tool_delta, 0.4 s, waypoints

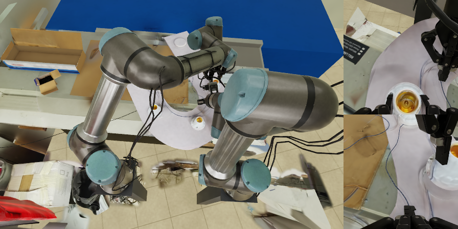R 205 903 554, -11 84 53, 98 0 19, 1. L 257 853 643, 17 89 -42, -92 0 -38, 44. Camera 942, 2 89 46, 100 -2 0

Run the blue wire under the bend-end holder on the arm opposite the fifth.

R514526488501500498499 L491505477500501500460
